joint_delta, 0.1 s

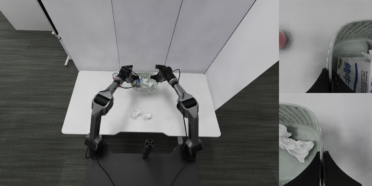R joints 24 126 -117 -4 63 24, 494 -100 157, 35 12 -93, 2 -99 -12, 2. L joints -20 122 -108 5 59 -31, 480 110 152, 36 -9 -93, 8 -99 12, 1. Camera -167 36 1069, 51 0 -86, 4 -100 2

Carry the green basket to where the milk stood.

R477414654504431493498 L452490522521494452499
